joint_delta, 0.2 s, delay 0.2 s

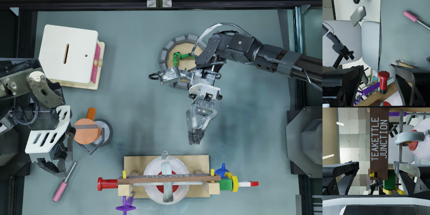R joints -34 19 17 81 102 -38, 6 -77 243, -95 30 1, -1 0 -100, 61. L joints 25 -11 27 -45 96 -154, -49 200 242, -77 -1 -64, 64 2 -77, 42. Camera 2 -8 858, 12 0 -99, -1 -100 0

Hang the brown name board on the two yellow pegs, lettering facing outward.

R490496503494504499501 L500500500500500500501
